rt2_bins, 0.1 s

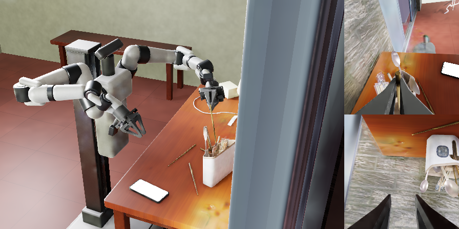R 333 -259 253, 78 -2 -63, -3 100 -7, 29. L 543 -42 307, 30 -89 -33, -95 -25 -19, 5. Base. Camera 1039 -1512 1133, -36 80 -49, 91 42 0

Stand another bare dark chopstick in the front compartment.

0 128 128 128 128 128 128 173 128 128 112 128 128 128 255 128 128 128
